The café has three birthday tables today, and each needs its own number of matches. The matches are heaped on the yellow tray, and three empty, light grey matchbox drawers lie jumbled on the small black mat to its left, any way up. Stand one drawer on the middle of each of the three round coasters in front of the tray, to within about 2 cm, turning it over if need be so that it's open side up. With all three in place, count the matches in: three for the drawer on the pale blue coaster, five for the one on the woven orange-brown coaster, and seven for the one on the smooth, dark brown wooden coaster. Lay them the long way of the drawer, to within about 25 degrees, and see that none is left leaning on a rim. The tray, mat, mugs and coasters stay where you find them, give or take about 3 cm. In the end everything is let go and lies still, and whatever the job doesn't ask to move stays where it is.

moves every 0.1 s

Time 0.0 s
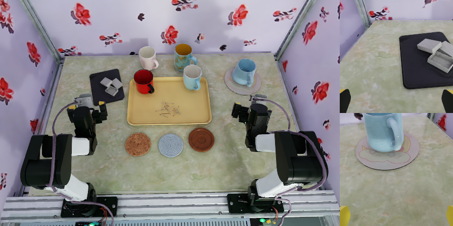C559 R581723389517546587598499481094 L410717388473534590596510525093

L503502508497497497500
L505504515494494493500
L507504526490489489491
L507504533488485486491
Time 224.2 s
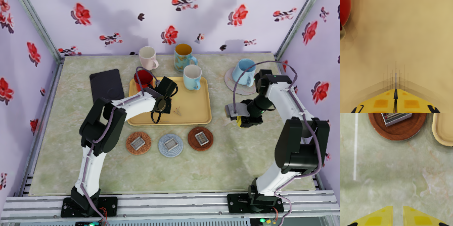C559 R564713361469595493483501599009 L485737399501588548599507486000

L497472505505499496500
L497471506506499495500
L498473505505499496500
L500479504504499496500
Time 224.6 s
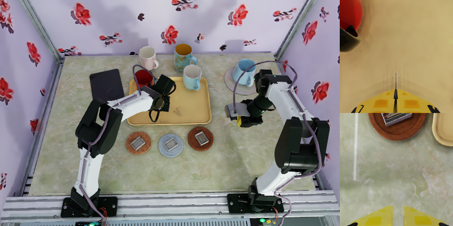C559 R564713361469595493483501599009 L484732400502586551599505488000

L502488503502500497500
L503497501
L502500500
hold
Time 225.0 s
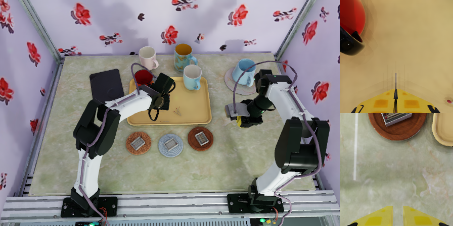C559 R564713361469595493483501599009 L484730400503586551599504487000

hold
hold
hold
L496500491502504499500
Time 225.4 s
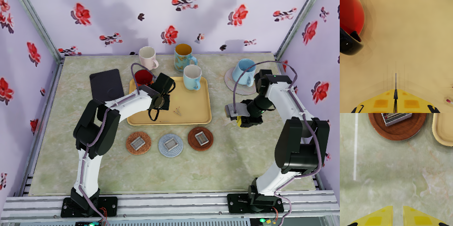C559 R564713361469595493483501599009 L484730400504586551599503487000

L491499481504508499500
L486497469506514499500
L488492468508517497500
L492489474509518496500
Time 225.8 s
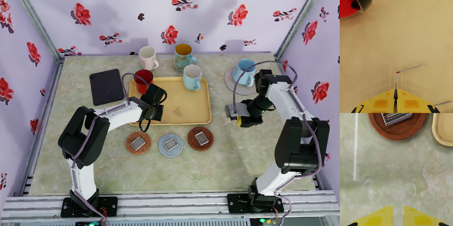C559 R564713361469595493483501599009 L479731389508586551597504478000

L494490475510519495500
L493492472510520495500
L493494472509519496500
L494493471509520496500
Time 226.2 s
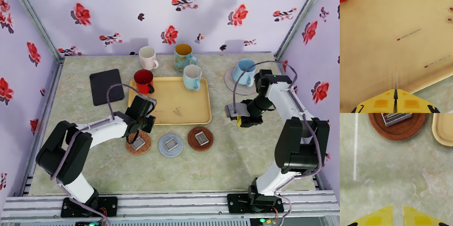C559 R564713361469595493483501599009 L472730376521581554592502461000

L495492471510521496500
L494494471509520496500
L493495470509520496500
L495495471509520496500
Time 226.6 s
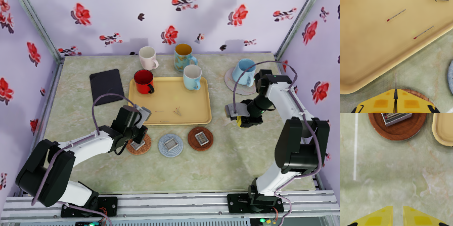C559 R564713361469595493483501599009 L467728365533577555584503446000

L496496472508519497500
L499496478506516497500
L501501484503513498500
L501507486501511499500
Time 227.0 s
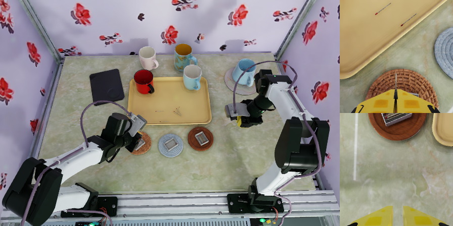C559 R564713361469595493483501599009 L465727359542573554577504436000

L501510487499509500500
L501510489499507500500
L501507491499506500500
L501507491499506500500
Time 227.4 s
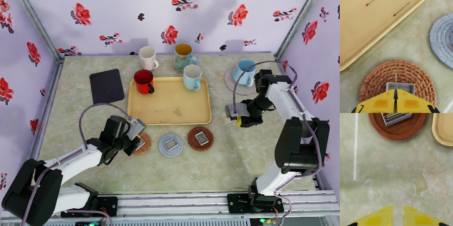C559 R564713361469595493483501599009 L464730356543574551573504432000

L500507491499505500500
L500508490498505500500
L500508491498505500500
L501506493498504500500
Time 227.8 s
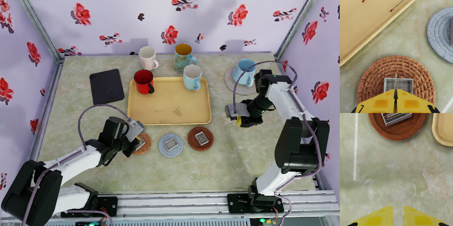C559 R564713361469595493483501599009 L464731355544575550571504430000

L501506493498503500500
L501505494498503500500
L501505494
L501505494
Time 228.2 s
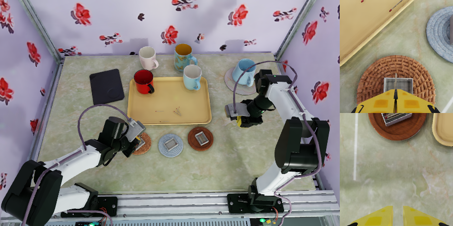C559 R564713361469595493483501599009 L464731354545575549571504429000

L501505494
L501505494
L501504496
L500503497
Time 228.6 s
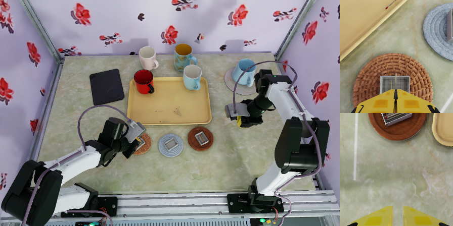C559 R564713361469595493483501599009 L464731353546575548570503428000

L500502498
L500502499
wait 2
R489502504 L500505498
R477504508 L499508497498500501500
R465506514501501501500 L498509496497500501500
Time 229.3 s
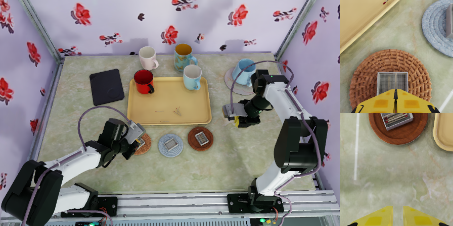C559 R560714362470595492481503598009 L464733352546576546569502428000

R459507520503503501500 L498508497
R458506525504505502500 L498507497498500501500
R468503524504506502500 L498506498
R467501526505506503500 L498504500
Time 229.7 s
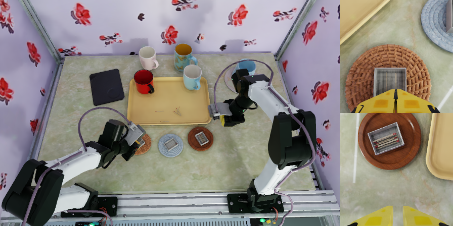C559 R549718365470595491481503598009 L463734351546577545569502428000

R463501526505506503500 L499503500
R456502527505506503500 L499503500
R463501524505505503500 L499503501
R464501525505506503500 L499503501
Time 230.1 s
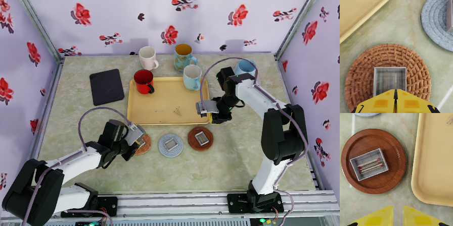C559 R538720369470595493483502598009 L463735351545577545569501428000

R462501527505506504500 L499502501
R455502529505505504500
R462501524505505503500
R463501524505505503500 L500499501501500500514
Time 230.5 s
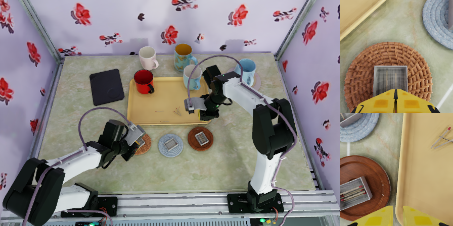C559 R527722374468595494484500599009 L463735351545578544569501428000

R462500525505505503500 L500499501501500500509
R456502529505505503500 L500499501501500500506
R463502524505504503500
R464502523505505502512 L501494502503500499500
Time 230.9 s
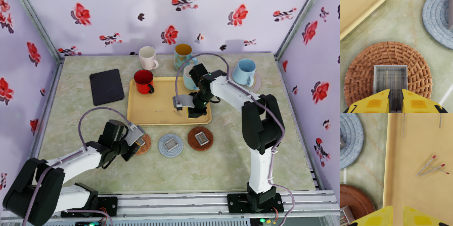C559 R515725378467594496486500599012 L463735351545578544569501428010

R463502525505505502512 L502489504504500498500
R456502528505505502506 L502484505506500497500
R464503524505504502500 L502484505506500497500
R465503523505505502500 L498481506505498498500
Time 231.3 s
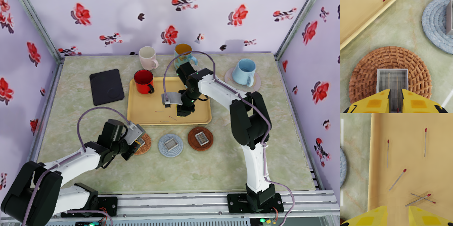C559 R504727383465594497487499599020 L463733352546575547569503428010

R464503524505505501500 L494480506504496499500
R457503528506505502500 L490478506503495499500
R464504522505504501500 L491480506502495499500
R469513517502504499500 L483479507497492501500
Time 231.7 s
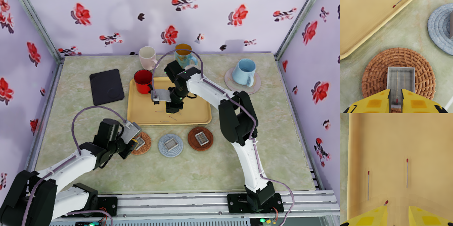C559 R492729388463593500489496599020 L460729353544574550572503431010

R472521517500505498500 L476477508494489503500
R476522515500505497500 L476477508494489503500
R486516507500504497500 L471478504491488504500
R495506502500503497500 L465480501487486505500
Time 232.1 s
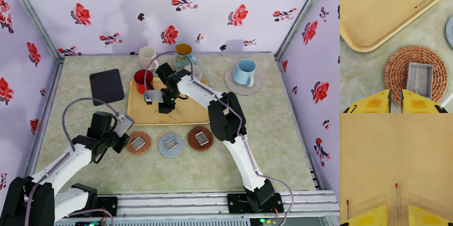C559 R485735391465594499491497600020 L452724356537578550580501440010

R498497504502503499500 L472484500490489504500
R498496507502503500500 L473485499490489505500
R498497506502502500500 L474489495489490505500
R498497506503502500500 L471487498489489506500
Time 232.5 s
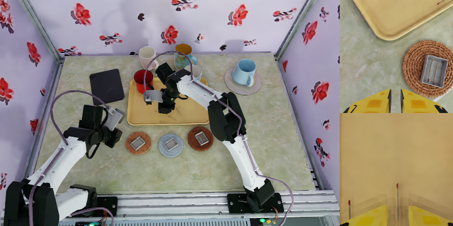C559 R485735391465594500492497600020 L444719357529583547586498450010

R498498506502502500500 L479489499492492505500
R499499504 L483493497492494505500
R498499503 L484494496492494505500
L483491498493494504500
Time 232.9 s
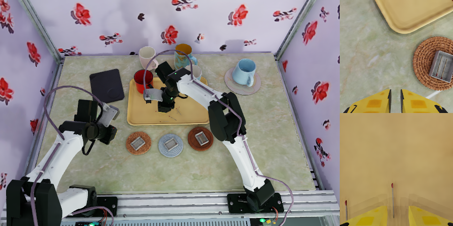C559 R485734392465594502493496600020 L440718358525587543589497455010

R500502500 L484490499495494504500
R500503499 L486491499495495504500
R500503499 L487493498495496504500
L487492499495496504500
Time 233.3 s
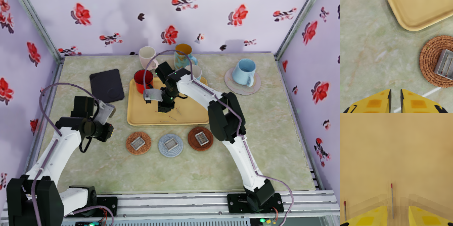C559 R485735392465594502493496600020 L436716358521589541592497460010

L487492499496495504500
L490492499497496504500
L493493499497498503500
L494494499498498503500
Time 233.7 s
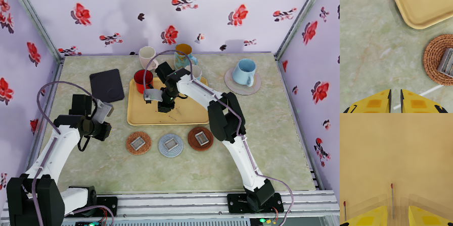C559 R485735392465594501493496600020 L434716358519590540592497462010

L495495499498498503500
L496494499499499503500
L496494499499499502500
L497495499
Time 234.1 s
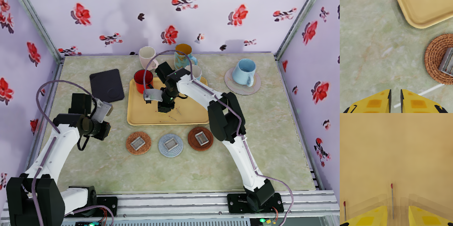C559 R485735392465594501493496600020 L433715358518590539593498463010

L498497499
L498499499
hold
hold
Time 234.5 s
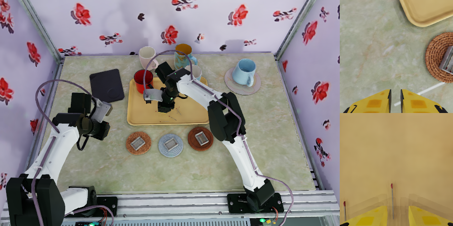C559 R485735392465594501493496600020 L433714358517591538593498463010

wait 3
R499503498500498499500
R498506497501496499500
R499509497500496498500
R500512497499497498500
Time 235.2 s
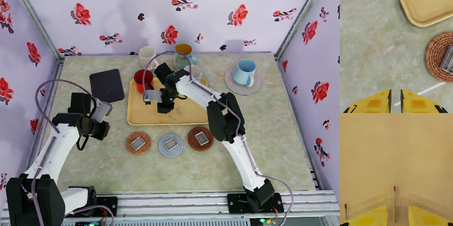C559 R484736392466594501492496600020 L433714358517591538593498463010

R502514498499498498500
R503514499499498498500
R502509500
R502506500
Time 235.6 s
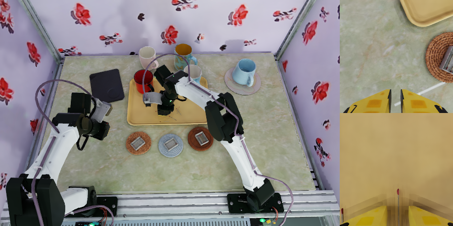C559 R485739391467594499491498600020 L433714358517591538593498463009

R502505500
R502505500
R502505500
R502505500
R502505500500499499480
R502505500500499499480
R502504501500500499493
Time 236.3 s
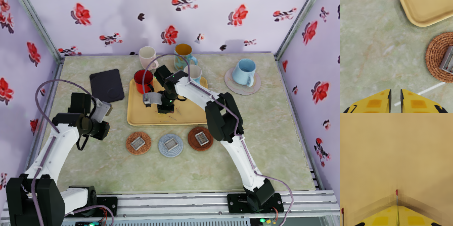C559 R485739391467594498490498599000 L433714358517591538593498463009

R502503501
R501497502501501500500
R500491503502501501500
R499482504504501502500
R498474505505501503500
R501468498504501503500
R504462490504501502500
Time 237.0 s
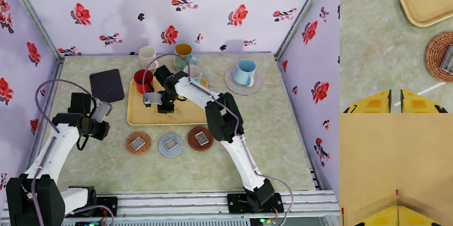C559 R485739390467594498490498599000 L433714358517591538593498463009

R504463490504501502500
R501463495504501503500
R497464500504501504500
R496465501504501504500
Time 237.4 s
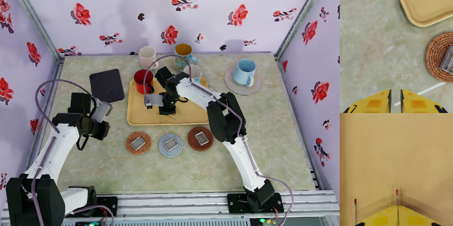C559 R487738388469595498489499599000 L433714358517591538593498463009

R496465501504501504500
R496465501504501504500
R496467502505501504500
R497472501504501504500
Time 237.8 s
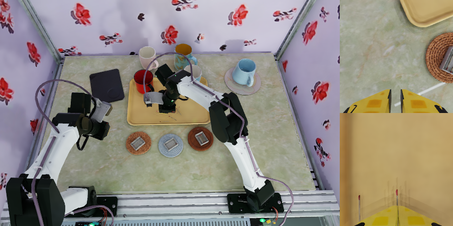C559 R486734389467594500489496599000 L433714358517591538593498463009

R498482500502501503500
R500496499
R501506498
R501508498
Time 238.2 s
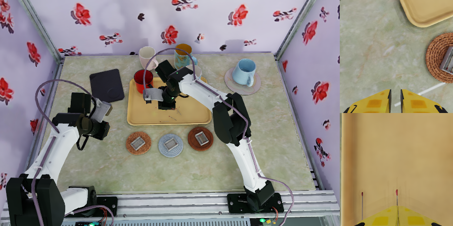C559 R485728389464593504490492599000 L433714358517591538593498463009

R501508498
R501508498
R501508498
R501508498
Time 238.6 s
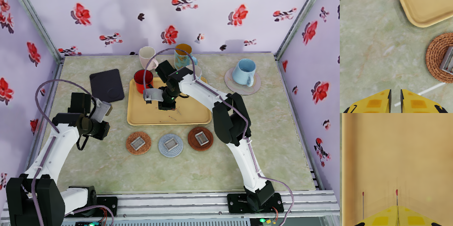C559 R486728389464593504490493599000 L433714358517591538593498463009

R500507498
R500506499
R500505499
R500505499
R502505488498494501500
R505504478498490502500
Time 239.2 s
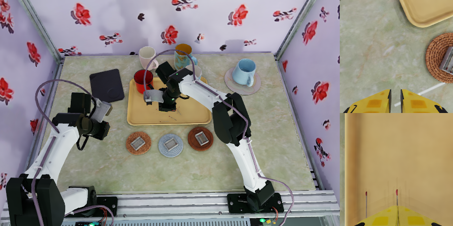C559 R487731386466594499489497599000 L433714358517591538593498463009

R508500466499484504500
R504484465504479509500
R496466477508480513500
R493463476509478515500
